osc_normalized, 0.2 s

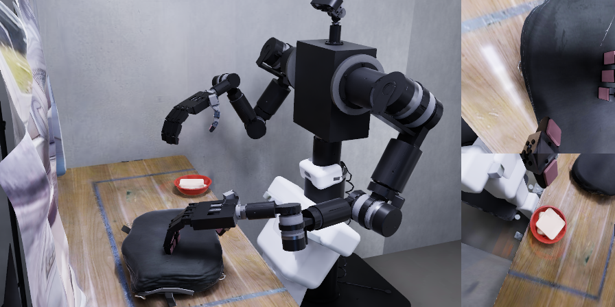R 445 -293 262, 9 89 -44, 75 -35 -56, 117, tips -35 85 168, 64 208 225, 61 236 200, 62 255 169. L 606 317 106, -3 -92 -39, -85 -18 49, 107, tips -30 -93 162, 29 -207 205, 29 -230 178, 28 -249 147. Camera 1022 1682 915, -32 -88 -34, -94 34 0

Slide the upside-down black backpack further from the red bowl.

[0.000, 0.000, 0.000, 0.000, 0.000, 0.000, -0.99, 0.000, 0.000, 0.000, 0.000, 0.000, 0.000, 0.000, 0.000, 0.000, 0.000, 0.000, 0.000, 0.011, 0.014, -0.004, 0.000, 0.000, 0.000, -0.73, 0.000, 0.000, 0.000, 0.000, 0.000, 0.000, 0.000, 0.000, 0.000, 0.000, 0.000, 0.000]
